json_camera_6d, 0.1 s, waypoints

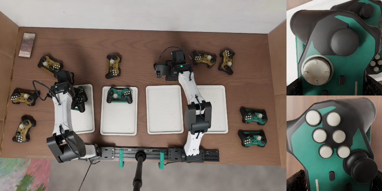R 143 -146 1125, -22 -11 97, 0 -99 -11, 65. L -384 26 1026, -26 20 94, 21 -94 26, 63. Camera 1147, 1 -17 -99
{"right": {"position": [0.143, -0.146, 1.125], "rotation": [-0.975, 0.023, -0.220, 0.001, -0.994, -0.110], "gripper": 0.065}, "left": {"position": [-0.384, 0.026, 1.026], "rotation": [-0.943, -0.267, -0.198, 0.211, -0.942, 0.261], "gripper": 0.063}}

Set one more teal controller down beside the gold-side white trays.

{"right": {"position": [0.141, -0.135, 1.139], "rotation": [-0.975, 0.019, -0.222, 0.001, -0.996, -0.093], "gripper": 0.024}, "left": {"position": [-0.399, 0.071, 1.023], "rotation": [-0.947, -0.011, -0.322, -0.073, -0.966, 0.249], "gripper": 0.021}}
